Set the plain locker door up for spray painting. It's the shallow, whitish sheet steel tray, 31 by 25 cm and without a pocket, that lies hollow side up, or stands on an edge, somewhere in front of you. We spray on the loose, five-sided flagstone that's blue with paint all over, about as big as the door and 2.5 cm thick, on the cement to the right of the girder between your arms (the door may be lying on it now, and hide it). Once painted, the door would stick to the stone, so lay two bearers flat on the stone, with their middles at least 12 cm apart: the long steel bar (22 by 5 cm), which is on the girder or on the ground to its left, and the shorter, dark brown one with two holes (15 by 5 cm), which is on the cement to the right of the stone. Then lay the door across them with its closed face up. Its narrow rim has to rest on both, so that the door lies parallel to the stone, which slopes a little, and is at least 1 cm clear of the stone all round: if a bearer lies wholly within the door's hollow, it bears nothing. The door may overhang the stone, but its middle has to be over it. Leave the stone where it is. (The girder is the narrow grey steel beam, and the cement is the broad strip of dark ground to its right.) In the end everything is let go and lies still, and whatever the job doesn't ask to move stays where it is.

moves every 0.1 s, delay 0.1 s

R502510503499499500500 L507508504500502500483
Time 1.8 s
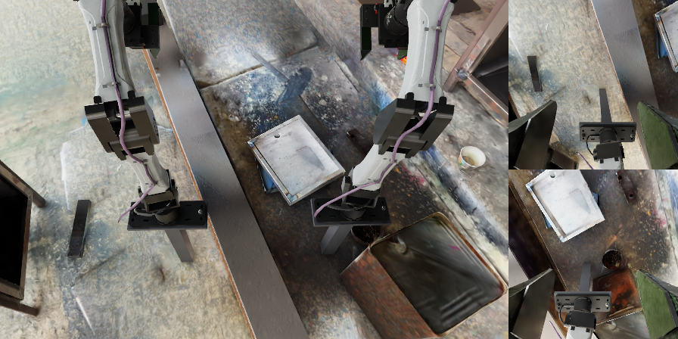C560 R581651417500587550600499502087 L434652415500587550600499502087

R505519507498498499500 L513516507500504500483
R509536513497496499500 L525530513501508500489
R513544518498494498500 L534535518504510500500
R517556525499492497500 L542540525508512499500
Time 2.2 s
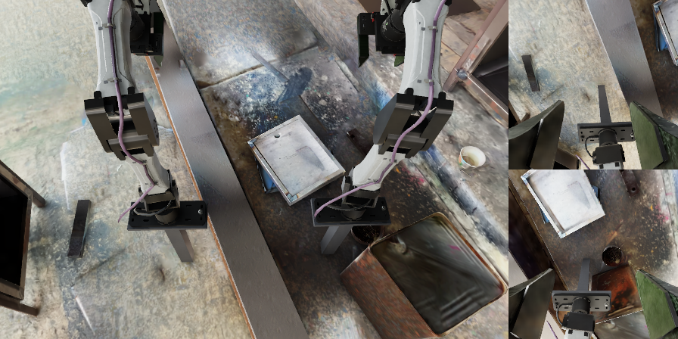C560 R583663418499590543600500503087 L440663417506590544600497493070

R518561531500490497500 L546542532510513499500
R519565536500488497500 L548545537511514499500
R521569539500488497500 L550546540512514498500
R521570540500488497500 L550548542512514498500
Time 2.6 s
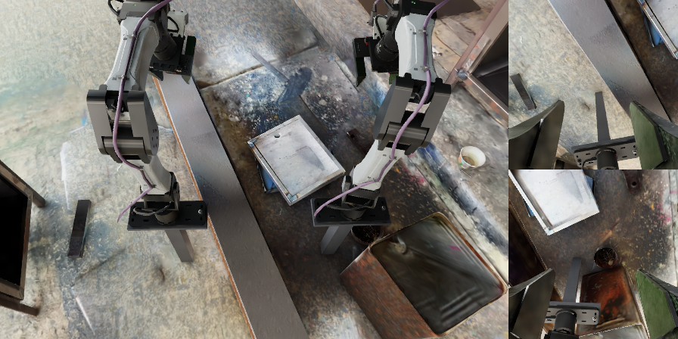C560 R588682423498593536599498510087 L454679422513589543597496478070

R521570539500488497500 L551552543510514497500
R521570539501488497500 L553555544509515497500
R521571537500488498500 L553555543509515497500
R521572536499488498500 L555554542509516496500
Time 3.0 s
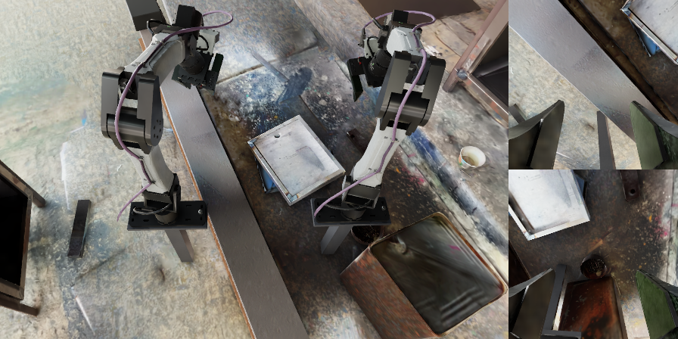C560 R593707432497595530598497520087 L469699431521588544593497463070

R521572535499488498500 L557553541509517496500
R521573534498488497500 L558554540509518495500
R521571535499488497500 L559555538509519495500
R523568538499488497500 L560554538509520495500
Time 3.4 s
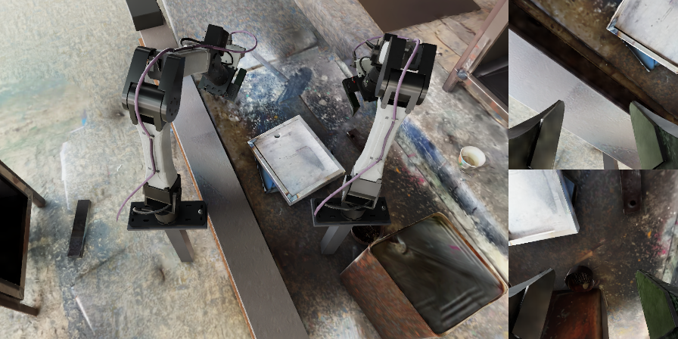C560 R598733440495598522595498530087 L485720441528586542586496449070

R525566539500488496500 L561551540509520495500
R526567537499489496500 L564546544510520494500
R526569533497489496500 L565545545510520493500
R524566528495490496500 L564547541509521494500
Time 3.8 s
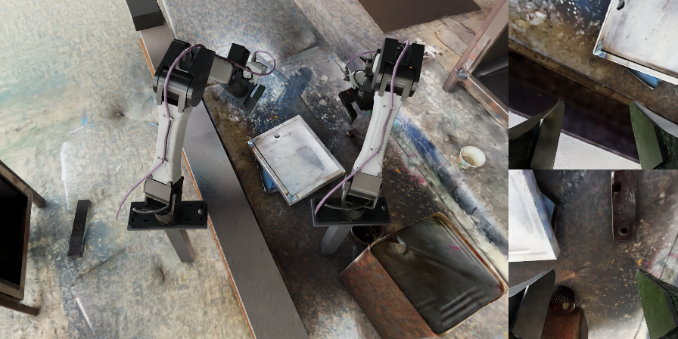C560 R604757451494598518592498540087 L500741450537585537575496434070

R523561522495490496500 L563551537508521494500
R519547514495492496500 L558549531506520495500
R516536507494493497500 L554546526505519495500
R511520499494496498500 L543535520504516496500
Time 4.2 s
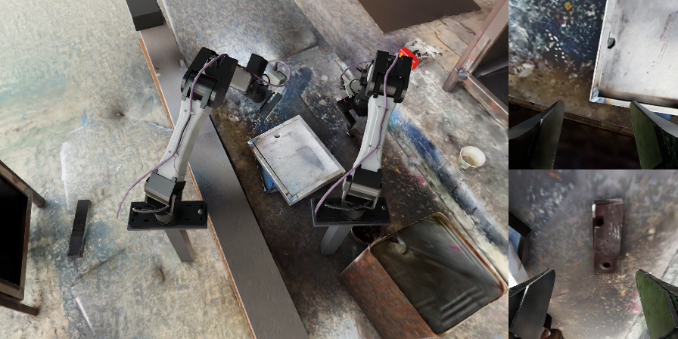C560 R609776460496598517588496548087 L517759462546582534562498422070

R508510493494497499500 L535527514503513497500
R505505487494499499500 L522515505501510498500
R504505487494499500500 L513509498499507499500
R504504488494499500500 L507506493497505500500
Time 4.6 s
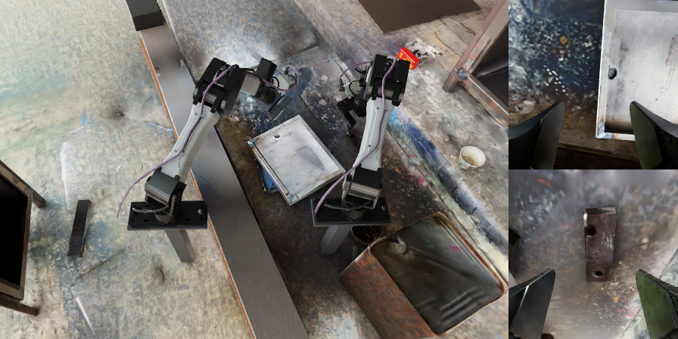C560 R610779463496598517586494550087 L526767468552579534554501416070

R504504488494499500500 L505506492497504500500
R503505489495500500500 L505506493497504500500
R502505490496500500500 L505507492497504500500
R500504493 L504507493497503500500
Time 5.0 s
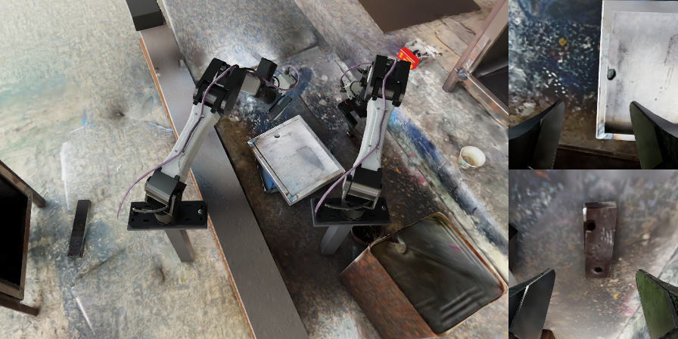C560 R611779461497599514586496551087 L527767468552579533553500415070

R499502497 L502506493498502501500
L501504495
hold
hold
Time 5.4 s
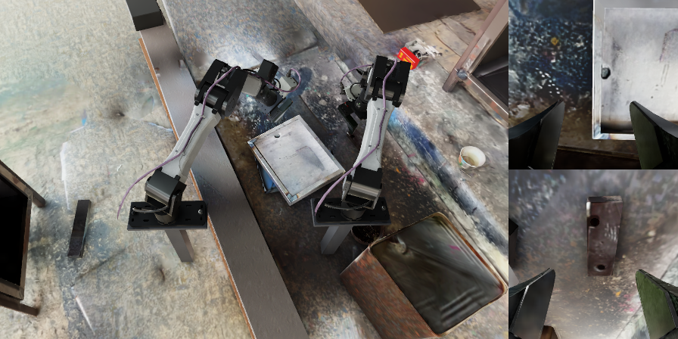C560 R611780459497599512586497551087 L528768466553580530551499414070

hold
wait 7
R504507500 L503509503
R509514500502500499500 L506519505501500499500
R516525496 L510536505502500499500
